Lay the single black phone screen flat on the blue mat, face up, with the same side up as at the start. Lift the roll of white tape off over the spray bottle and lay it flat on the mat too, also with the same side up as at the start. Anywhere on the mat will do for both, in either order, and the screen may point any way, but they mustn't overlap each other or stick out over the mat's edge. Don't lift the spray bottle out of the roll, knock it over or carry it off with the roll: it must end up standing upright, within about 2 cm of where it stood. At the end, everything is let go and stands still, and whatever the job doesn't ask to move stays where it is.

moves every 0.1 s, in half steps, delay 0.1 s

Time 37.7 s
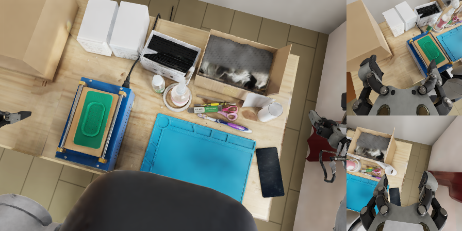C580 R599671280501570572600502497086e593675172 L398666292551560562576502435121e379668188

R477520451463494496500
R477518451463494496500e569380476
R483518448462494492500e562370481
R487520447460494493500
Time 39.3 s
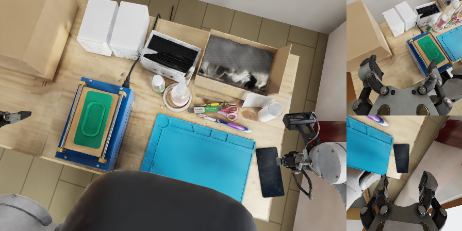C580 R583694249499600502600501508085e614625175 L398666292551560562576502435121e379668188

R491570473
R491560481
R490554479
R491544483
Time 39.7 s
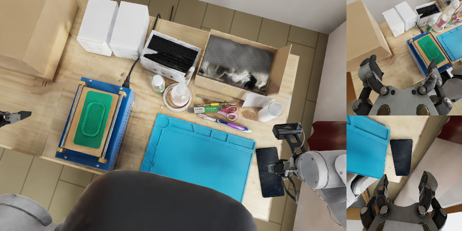C580 R582707244499600500600501508085e614626174 L398666292551560562576502435121e379668188

R494528489
R494522491
R497520492
R496522490
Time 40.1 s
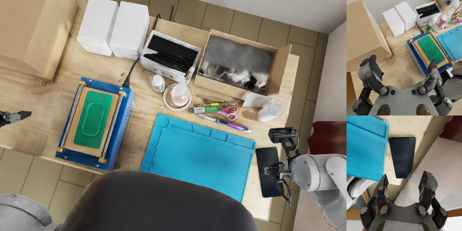C580 R581713242499600500600501508085e614627174 L398666292551560562576502435121e379668188

R495518493
R495516495
R497514496
R497514496
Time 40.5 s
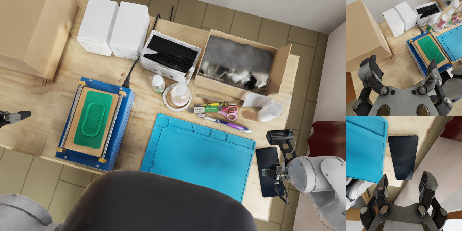C580 R580716241499600500600501508085e614627174 L398666292551560562576502435121e379668188

R497514496
R499510496
R500506498
hold
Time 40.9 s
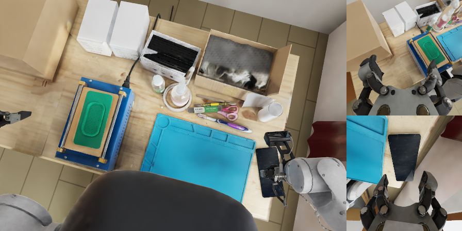C580 R580718240499600500600501508085e614627175 L398666292551560562576502435121e379668188

hold
hold
R502520498
R502538498
R501548492
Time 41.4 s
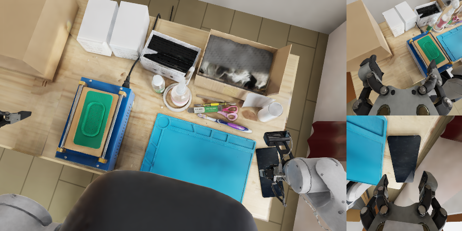C580 R580721241499600500600501508085e614627175 L398666292551560562576502435121e379668188

R501548492498498498500
R501536494
R499522496
R500510500
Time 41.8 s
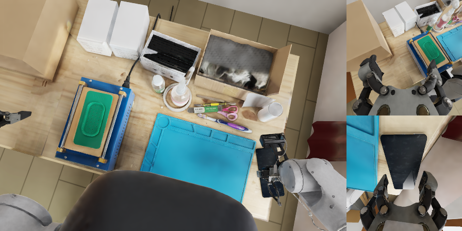C580 R580729240500600500600500509085e614628179 L398666292551560562576502435121e379668188

hold
R500500500500500500469
R498500500500500502469
R498500500500500502479
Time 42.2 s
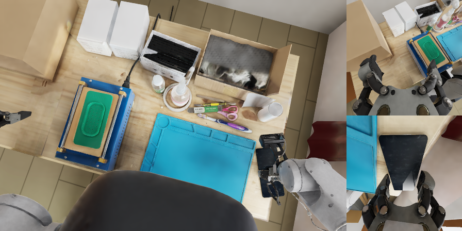C580 R580729240500600500600500509073e614628179 L398666292551560562576502435121e379668188

R500500500500500500485
R502500498500500500485
R500500498500500500485
R498484500
R496468501
R491454508
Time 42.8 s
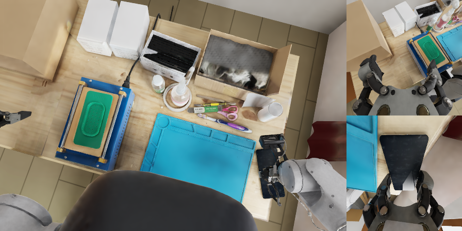C580 R580728239499600498600501509070e614628179 L398666292551560562576502435121e379668188

R488448510
R492464510
R495484507
R498496502
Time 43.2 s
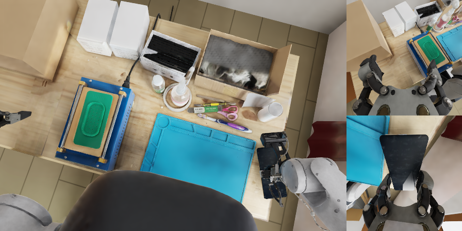C580 R578721240500600499600500509070e614627177 L398666292551560562576502435121e379668188

R498496502
R498496502
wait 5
R473500499500508500490
R446500495500518500490
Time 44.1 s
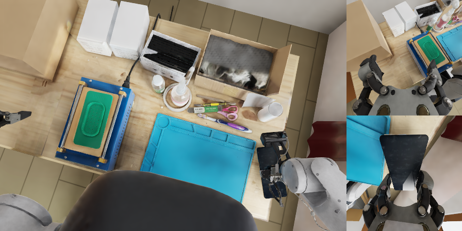C580 R577720240500600500600500507070e614627177 L398666292551560562576502435121e379668188

R426502493500520500490
R423504491500520500490
R425504491498516500490
R425504491498518500490
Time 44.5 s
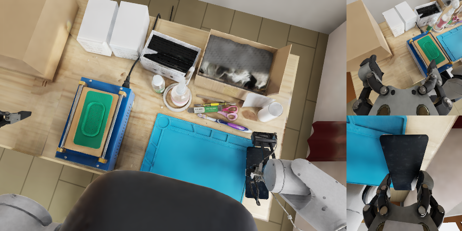C580 R565720239500600500600500490070e614626186 L398666292551560562576502435121e379668188

R424506493500520500490
R427506490500516502490e460392633
R453510496501516494490e453404628
R467516500500516490490e454438607
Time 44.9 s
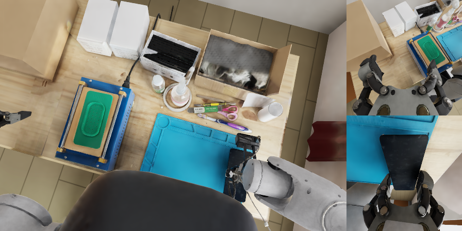C580 R549721238495600500598505478070e611621200 L398666292551560562576502435121e379668188

R473518499500512490490e462474584
R480516499499504494490
R484518501
R490520502
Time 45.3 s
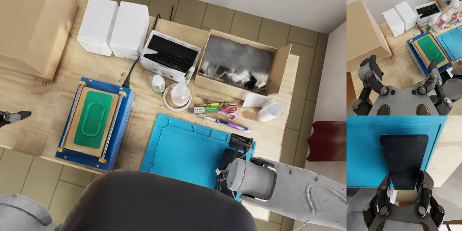C580 R544724238499600500596501471070e605615214 L398666292551560562576502435121e379668188

R492518501e478484534
R494516499e474474537
R501512504
R501508504
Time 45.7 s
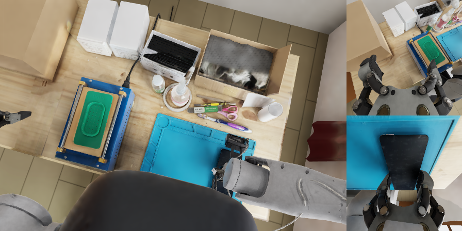C580 R542727238499600499596501471070e601614219 L398666292551560562576502435121e379668188

R498510502e478480524
R498514500e473476531
R507510505
R505504505
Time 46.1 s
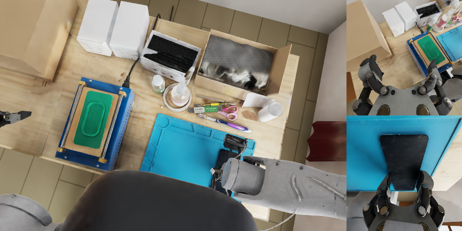C580 R542729238499600499596501471070e598611223 L398666292551560562576502435121e379668188

R505504503e491490508
R505504503502502500517e491492508
R505502505502502498517
R505502503502500498514
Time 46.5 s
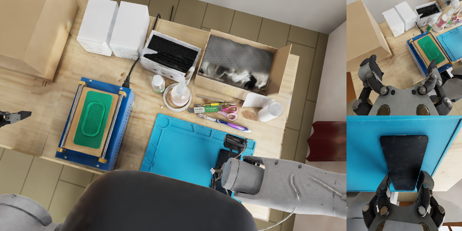C580 R542729238499600499595501470077e597610224 L398666292551560562576502435121e379668188

hold
hold
hold
hold
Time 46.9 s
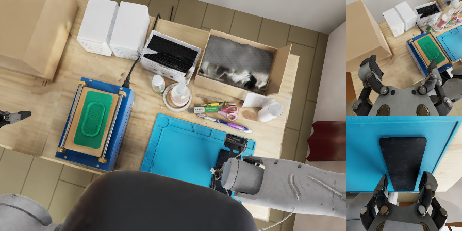C580 R542729238500600500596500470085e597610224 L398666292551560562576502435121e379668188

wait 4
R497484505502498500500
R493470509506496501500
R484466523516490501535
R479470534524488500535e474458513
R473480541531484501524e464464527
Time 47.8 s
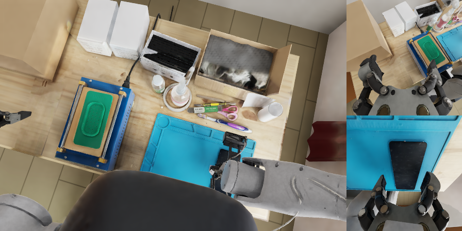C580 R540724242499600508596503474105e596607224 L398666292551560562576502435121e379668188

R473488543532480499506
R469492542533480500500
R464494541531480501500
R464496539531480501500e473510531
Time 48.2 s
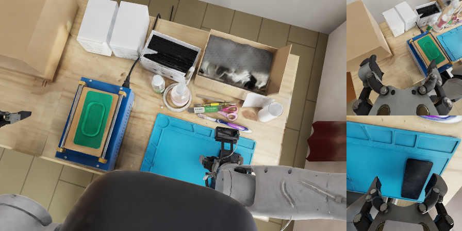C580 R535721252497595532599507487120e591604229 L398666292551560562576502435121e379668188

R464496539533480500500e471512531
R468496536531480501500
R466496536531480501500
R468496540533480500500
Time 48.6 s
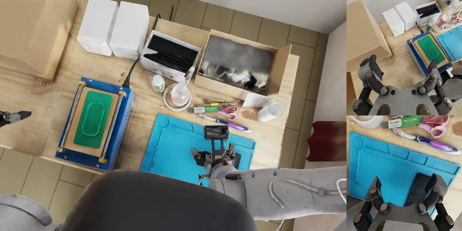C580 R528719262491584553600509503120e586607234 L398666292551560562576502435121e379668188

R468498540531480501500
R468500540531482501500
R469498544533482500500
R468500540532482499500
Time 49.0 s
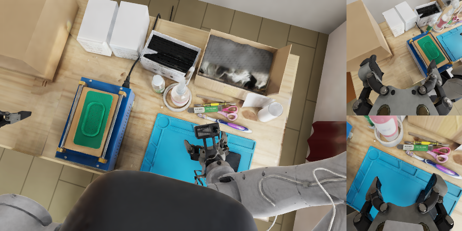C580 R522717272482569570598507518120e582614239 L398666292551560562576502435121e379668188

R469498542532482499500
R467498542531482501500
R470498540529482501500
R482502523518488499500
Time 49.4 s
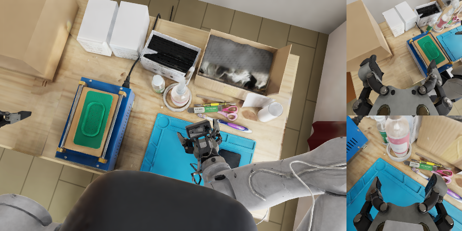C580 R515716281472551581595502532120e578620243 L398666292551560562576502435121e379668188

R485502519516492499500
R483498521518490499500
R485500521516490499500
R489500516512492500500
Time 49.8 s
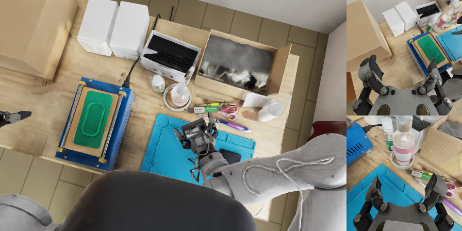C580 R512715286466540585592497538120e575624245 L398666292551560562576502435121e379668188

R492502510506496501500
R493502507506498501500
R491500508508496501500
R492500510508494499500
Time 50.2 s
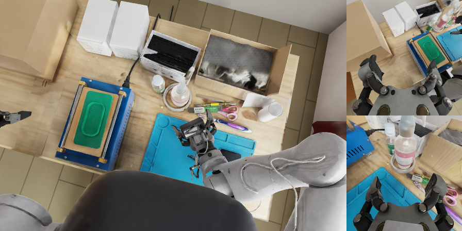C580 R510715288463534586591495541120e573627245 L398666292551560562576502435121e379668188

R492500510508496499500
R492498510508496501500e506514497
R493500505e509514494
R501502504
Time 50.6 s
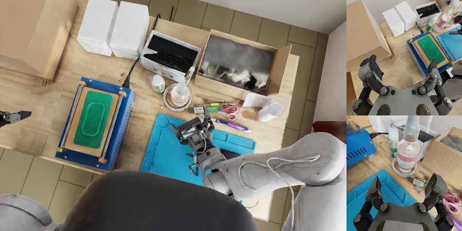C580 R508715290460530587590492544120e572628246 L398666292551560562576502435121e379668188

hold
hold
hold
R493514517
R486528537
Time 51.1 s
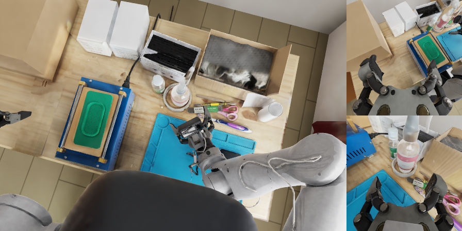C580 R509715291461530587590492543120e572630246 L398666292551560562576502435121e379668188

R476536551
R471538556
R479522534
R482512527e490516502
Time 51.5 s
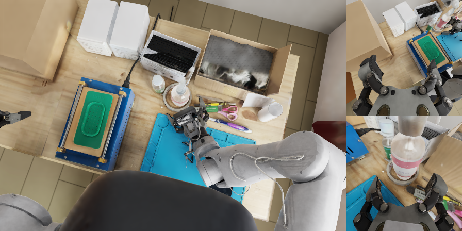C580 R505722300461530587590492543120e568634247 L398666292551560562576502435121e379668188

R481512532e490516502
R483508531
R485504521
R489502508
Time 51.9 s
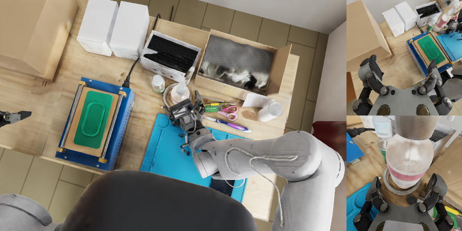C580 R503724306461530587590492543120e566636248 L398666292551560562576502435121e379668188

R494500503
R498500498500498500460
R498500498500498500460
R498500500500500500472
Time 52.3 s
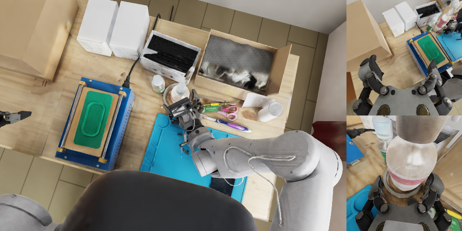C580 R502724307460529587590492544104e565637248 L398666292551560562576502435121e379668188

R498502500500500500481
R498500500500500500481
R500500498500500500481
R500492498
R500482498
